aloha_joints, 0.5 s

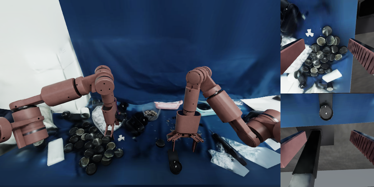R joints -39 86 74 -80 40 133 49, 370 -190 198, -25 1 -97, -7 -100 0, 81. L joints -151 -97 147 -70 -50 100 24, 473 120 200, 1 0 -100, -99 17 -1, 81. Torso joints 135. Base. Camera 54 -1 750, 80 -1 -60, -2 -100 -1
[-2.639, -1.693, 2.565, -1.227, -0.879, 1.754, 0.421, 1.00, -0.687, 1.501, 1.297, -1.391, 0.705, 2.314, 0.859, 1.00, 0.135, 0.000, 0.000, 0.000]

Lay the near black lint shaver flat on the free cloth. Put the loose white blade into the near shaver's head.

[-2.639, -1.694, 2.565, -1.227, -0.879, 1.754, 0.421, 1.00, -0.687, 1.501, 1.297, -1.391, 0.705, 2.314, 0.859, 1.00, 0.135, 0.025, 0.001, 0.002]
